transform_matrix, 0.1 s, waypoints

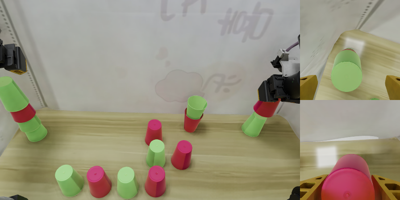R 292 -339 167, 48 -5 -87, -10 -100 0, 47. L 301 392 262, 40 10 -91, 25 -97 1, 77. Camera -84 56 544, 70 -6 -71, -6 -100 2
right matrix: 0.870 -0.100 0.482 0.292 -0.088 -0.995 -0.047 -0.339 0.484 -0.002 -0.875 0.167; gripper: 0.047
left matrix: 0.882 0.253 0.397 0.301 0.233 -0.967 0.098 0.392 0.409 0.006 -0.913 0.262; gripper: 0.077

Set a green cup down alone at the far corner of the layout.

right matrix: 0.870 -0.100 0.483 0.292 -0.088 -0.995 -0.046 -0.339 0.485 -0.002 -0.875 0.167; gripper: 0.037
left matrix: 0.878 0.271 0.395 0.299 0.246 -0.963 0.112 0.400 0.411 -0.001 -0.912 0.262; gripper: 0.078
